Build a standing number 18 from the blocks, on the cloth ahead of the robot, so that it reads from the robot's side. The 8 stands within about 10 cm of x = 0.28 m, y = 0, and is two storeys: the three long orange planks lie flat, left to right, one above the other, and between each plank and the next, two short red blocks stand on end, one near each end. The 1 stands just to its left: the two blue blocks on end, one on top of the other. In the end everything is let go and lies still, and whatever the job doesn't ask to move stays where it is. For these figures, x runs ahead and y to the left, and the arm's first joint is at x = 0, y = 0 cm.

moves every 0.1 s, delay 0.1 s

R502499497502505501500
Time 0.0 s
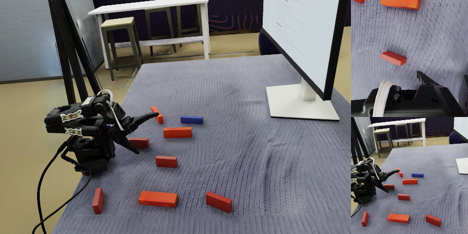C530 R465608400543590496410543500115

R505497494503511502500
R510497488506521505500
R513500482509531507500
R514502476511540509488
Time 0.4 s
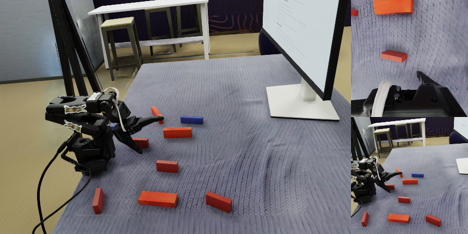C530 R469608396535594494411535530115

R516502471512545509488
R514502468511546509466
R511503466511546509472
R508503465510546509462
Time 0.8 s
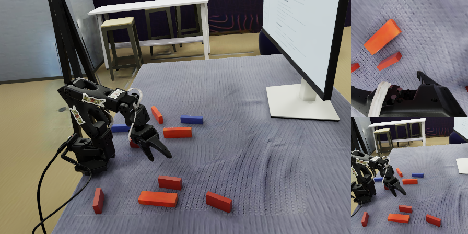C530 R476609383518598492450515585081

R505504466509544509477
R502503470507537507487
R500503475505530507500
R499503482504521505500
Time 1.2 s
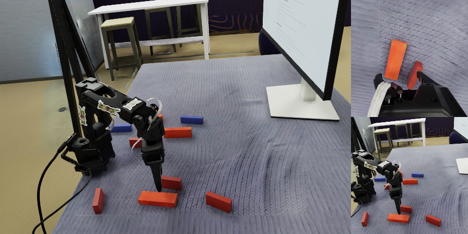C530 R478611371503600498504502600058

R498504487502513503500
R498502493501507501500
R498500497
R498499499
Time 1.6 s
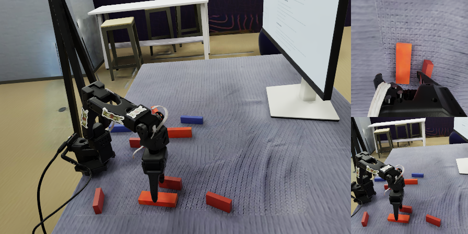C530 R478612368500600500516500599058

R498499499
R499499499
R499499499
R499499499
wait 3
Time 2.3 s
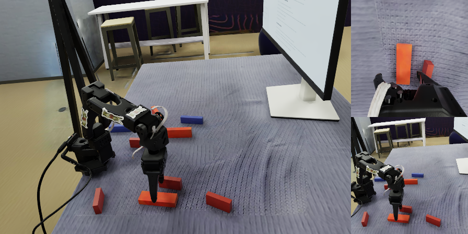C530 R477612368500600500517500599058

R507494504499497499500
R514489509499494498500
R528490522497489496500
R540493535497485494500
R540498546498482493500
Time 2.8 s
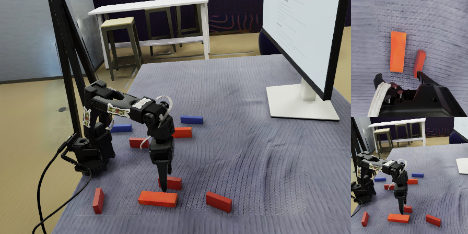C530 R487608375506600497505503600058

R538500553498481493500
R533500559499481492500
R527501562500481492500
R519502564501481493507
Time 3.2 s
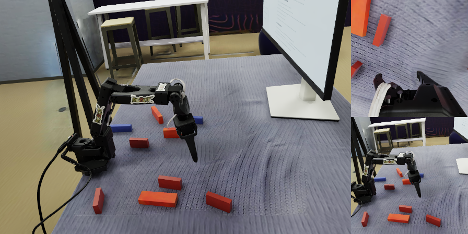C530 R500608398516599499480504598058

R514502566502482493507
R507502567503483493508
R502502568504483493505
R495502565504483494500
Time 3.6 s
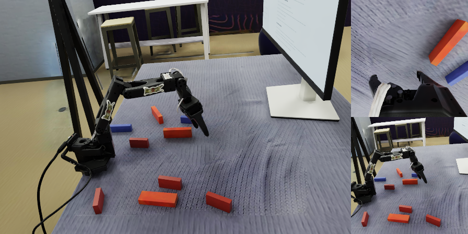C530 R504609425525597508458503591068

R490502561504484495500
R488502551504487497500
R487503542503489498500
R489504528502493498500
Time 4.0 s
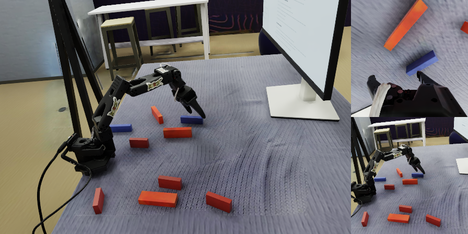C530 R500609445528594518442501582068

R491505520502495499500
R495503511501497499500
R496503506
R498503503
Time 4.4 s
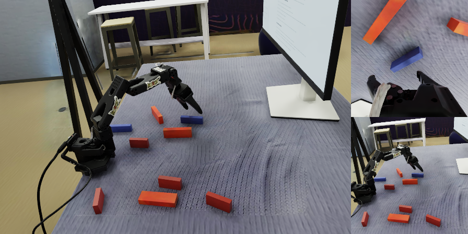C530 R499609450529593521439501580068

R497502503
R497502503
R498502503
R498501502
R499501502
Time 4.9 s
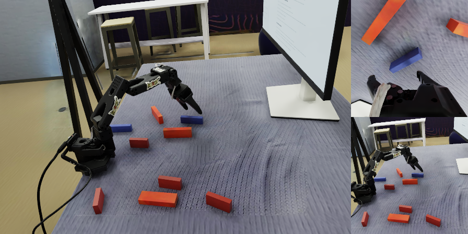C530 R498610450529593521439501579068

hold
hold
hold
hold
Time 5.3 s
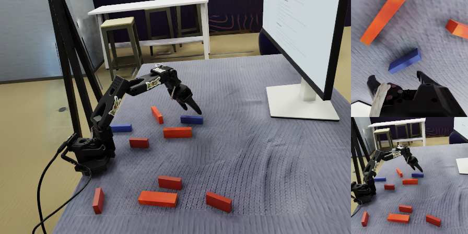C530 R498610450528594521439501579068

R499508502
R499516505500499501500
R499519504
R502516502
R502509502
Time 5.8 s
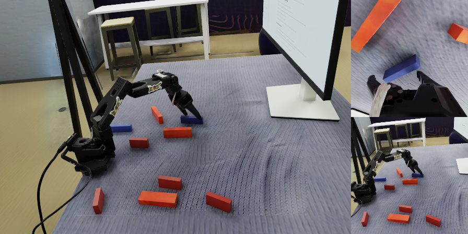C530 R498617452526594521438500578068

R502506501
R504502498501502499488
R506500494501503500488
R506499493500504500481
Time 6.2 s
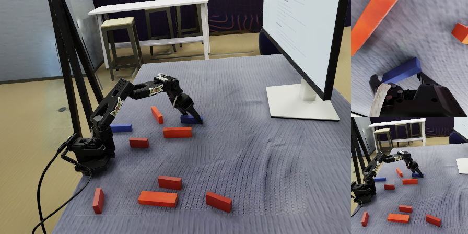C530 R498619452527594521438500578058

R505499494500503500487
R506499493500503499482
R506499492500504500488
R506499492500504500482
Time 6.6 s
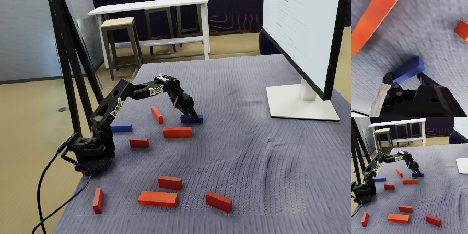C530 R499619451528594521439500580037

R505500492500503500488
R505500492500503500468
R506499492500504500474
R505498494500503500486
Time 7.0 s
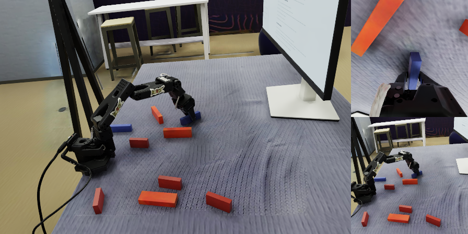C530 R500619449528594520441500581014

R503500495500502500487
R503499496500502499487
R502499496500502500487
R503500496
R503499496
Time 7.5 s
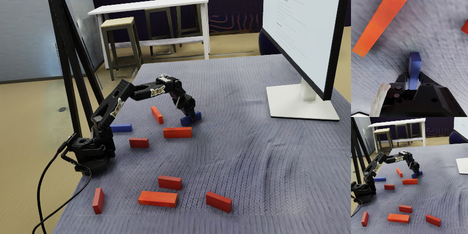C530 R501619449528594520442500582014

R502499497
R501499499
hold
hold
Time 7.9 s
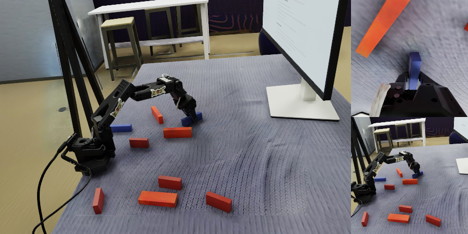C530 R501619448528594520443500582014

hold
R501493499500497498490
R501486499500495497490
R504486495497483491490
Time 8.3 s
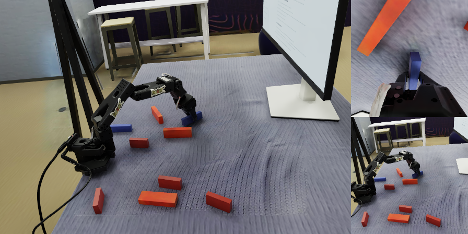C530 R502616448531593521441501581014

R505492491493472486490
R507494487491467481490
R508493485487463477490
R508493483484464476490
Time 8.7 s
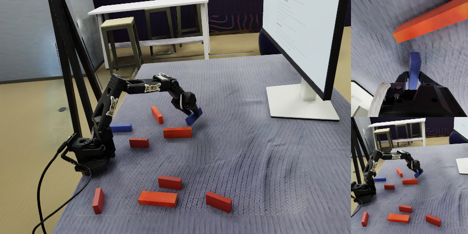C530 R505613443544586525414531541014

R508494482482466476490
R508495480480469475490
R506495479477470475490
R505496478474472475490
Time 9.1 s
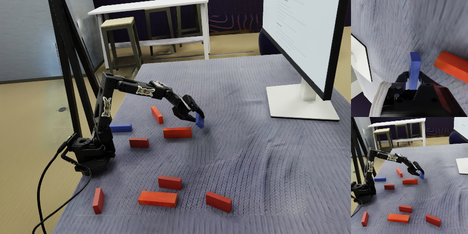C530 R508610435561574527427566484014

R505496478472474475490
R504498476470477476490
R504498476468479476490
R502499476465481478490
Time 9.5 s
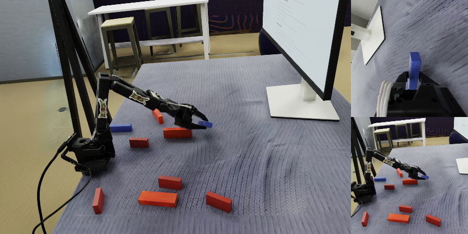C530 R511609425578559522469566432014

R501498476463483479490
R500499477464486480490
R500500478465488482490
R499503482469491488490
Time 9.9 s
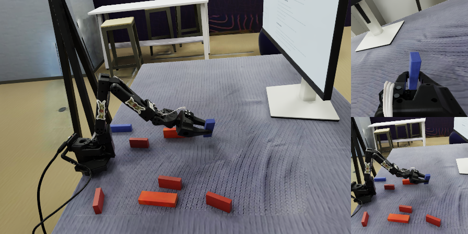C530 R512607416590541514505523403014

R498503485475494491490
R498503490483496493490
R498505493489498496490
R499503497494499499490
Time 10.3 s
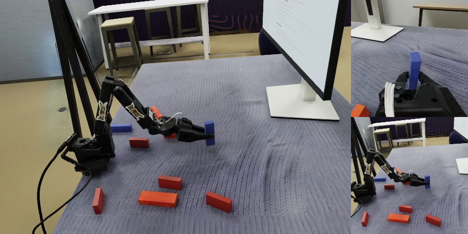C530 R512608411594533509511495401014

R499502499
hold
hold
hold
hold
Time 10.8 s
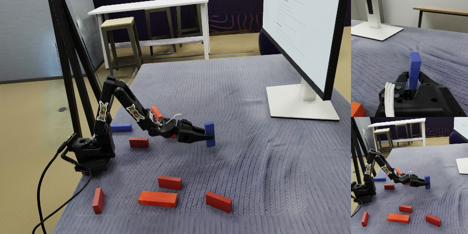C530 R512608411594533509511494401014

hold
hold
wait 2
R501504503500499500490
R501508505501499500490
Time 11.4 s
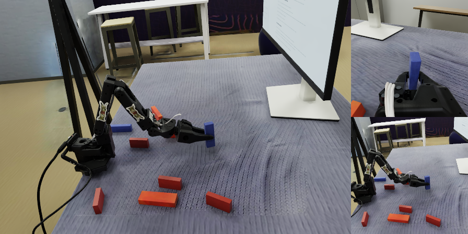C530 R511610410593535509511494401014

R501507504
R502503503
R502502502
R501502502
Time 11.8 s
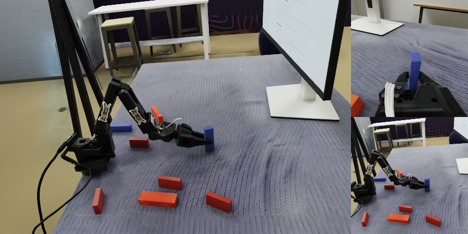C530 R511612410593535509511494401014

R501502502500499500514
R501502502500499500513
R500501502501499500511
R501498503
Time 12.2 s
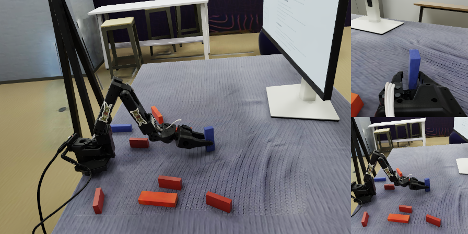C530 R511613410593535509511494401025

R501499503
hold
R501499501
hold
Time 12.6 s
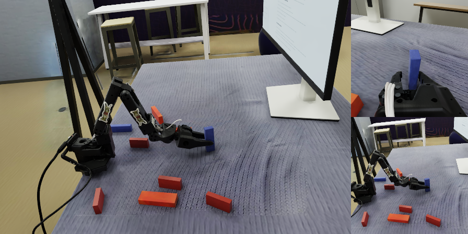C530 R511613410593535509511494401026

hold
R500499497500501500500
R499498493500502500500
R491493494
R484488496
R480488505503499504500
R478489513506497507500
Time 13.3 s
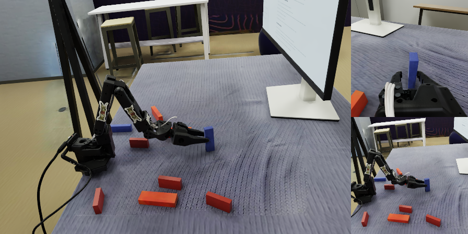C530 R507608410594534508511495401026

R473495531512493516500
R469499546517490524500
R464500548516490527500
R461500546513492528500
